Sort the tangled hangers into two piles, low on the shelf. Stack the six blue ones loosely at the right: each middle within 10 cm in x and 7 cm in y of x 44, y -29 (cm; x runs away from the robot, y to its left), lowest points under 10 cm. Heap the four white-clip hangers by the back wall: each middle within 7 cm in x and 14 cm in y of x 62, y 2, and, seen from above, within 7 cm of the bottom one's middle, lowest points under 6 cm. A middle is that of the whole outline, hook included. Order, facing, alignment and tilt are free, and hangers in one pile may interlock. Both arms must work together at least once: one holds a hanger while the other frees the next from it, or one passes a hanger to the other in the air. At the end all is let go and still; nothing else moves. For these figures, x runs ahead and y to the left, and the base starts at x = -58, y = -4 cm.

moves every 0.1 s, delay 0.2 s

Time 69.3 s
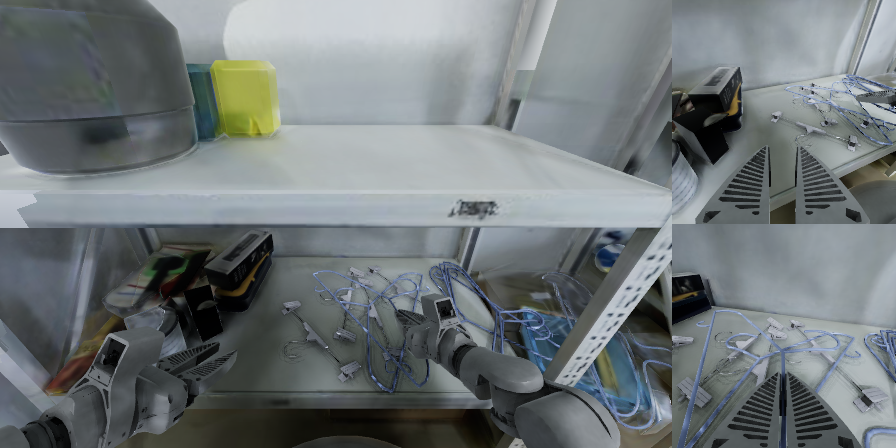C530 R545641374480548585597501523005e568610220 L447617332534552578592500461035e423582182 E500530

R571497488499529501495
R572497488500530501495
R572497488500531500495
R570496489500530501495
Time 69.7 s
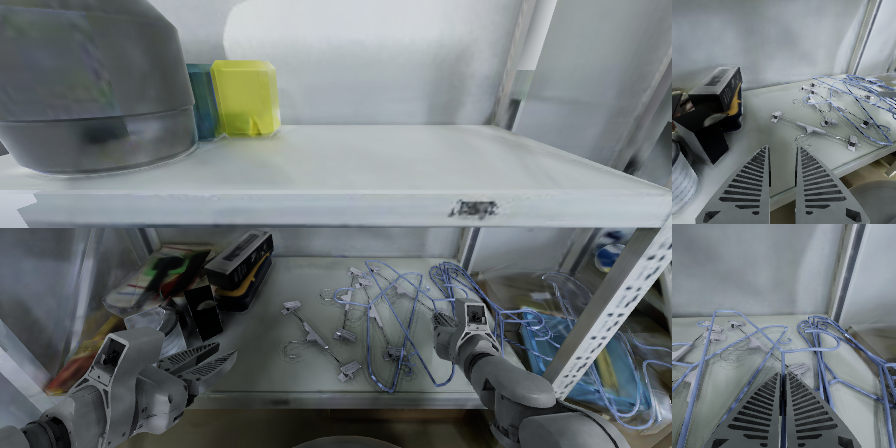C530 R574640370514550586599500483005e554609217 L447617332534552578592500461035e423582182 E500530

R569496491500529501495
R554499494500523501495
R539502496500517501495
R522509498500509500495e503503508
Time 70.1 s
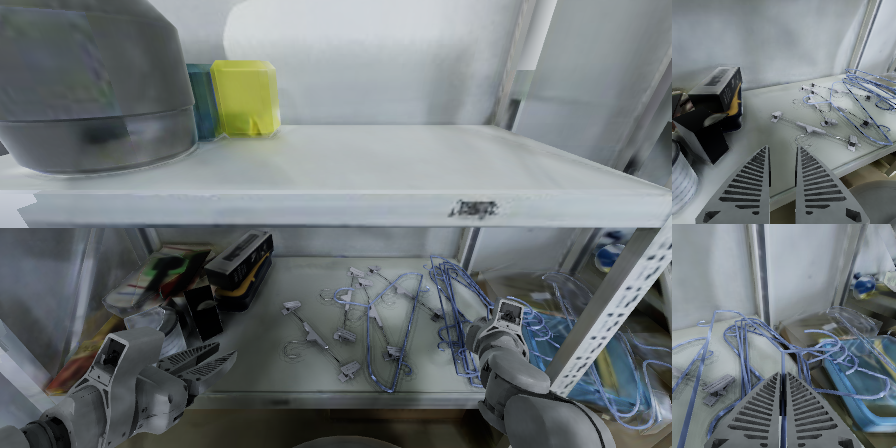C530 R600639365545550574585501447005e541608223 L447617332534552578592500461035e423582182 E500530

R509515500501504500495e513504498
R504515501
R502514499
R500509499499500499521
